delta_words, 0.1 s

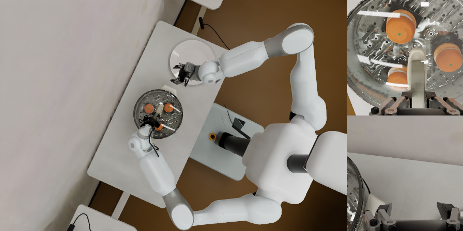R 3 1190 282, -55 82 15, 26 -1 97, 72. L -83 1178 55, 21 87 45, -90 -1 43, 20. Camera 1466, 1 100 4, 100 -1 0

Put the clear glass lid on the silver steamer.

R right 0 tipaway 0 open 1 L down 1 tipaway 0 open 25
